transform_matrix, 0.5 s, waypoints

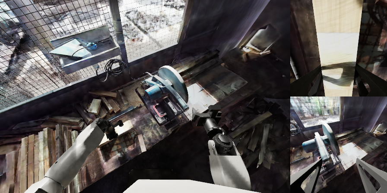R 452 -247 360, 94 1 -35, 0 -100 -1, 89. L 409 307 47, 4 -14 -99, -87 -50 4, 70. Base. Camera 159 57 949, 54 1 -84, 0 -100 -1
right matrix: 0.347 0.004 0.938 0.452 -0.003 -1.000 0.006 -0.247 0.938 -0.005 -0.347 0.360; gripper: 0.089
left matrix: 0.498 -0.866 0.036 0.409 -0.855 -0.498 -0.145 0.307 0.143 0.041 -0.989 0.047; gripper: 0.070
base: 0.000 0.000 0.000

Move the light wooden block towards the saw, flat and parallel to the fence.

left matrix: 0.495 -0.867 0.055 0.481 -0.854 -0.498 -0.149 0.259 0.157 0.027 -0.987 0.047; gripper: 0.029
